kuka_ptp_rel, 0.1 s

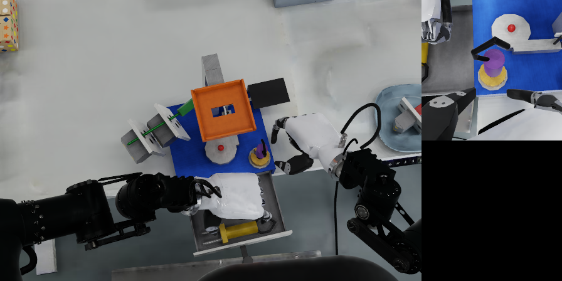R joints 19 -17 49 86 -115 14 -17, 396 -101 81, -7 63 -77, 99 12 1, 34, tips -15 117 192, -16 178 201, -26 128 150, -48 134 144, -69 139 137. L joints -64 12 12 -78 116 0 -12, 263 -27 60, -49 -9 -87, 18 -98 0, 82, tips 57 105 193, 57 206 200, 60 135 146, 80 139 136, 101 145 128. Camera 95 35 1181, 29 -1 -96, -5 -100 0

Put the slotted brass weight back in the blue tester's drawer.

R: PTP_REL {A1 0.06, A2 0.00, A3 0.13, A4 -0.18, A5 -0.05, A6 0.10, A7 0.26}
R: GRIP(39.0)
L: GRIP(85.8)
